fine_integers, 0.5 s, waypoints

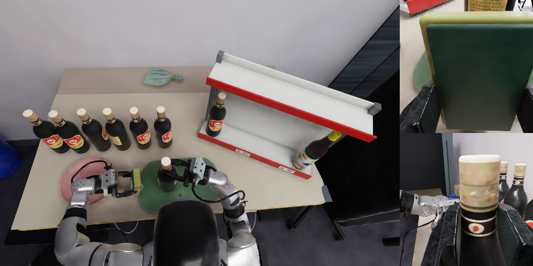R 251 55 227, 23 95 20, 97 -24 1, 27. L 250 171 68, 16 -95 -27, -99 -17 2, 56. Camera 12 15 855, 49 -10 -87, -5 -100 8
25096,5502,22721,-12164,-9604,-14936,2744,24958,17103,6842,15552,-12876,11569,5624

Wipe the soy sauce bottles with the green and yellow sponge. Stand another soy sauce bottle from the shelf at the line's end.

34624,2328,25879,-13804,-7628,-18130,0,26708,23654,7891,20139,-15519,8111,1582
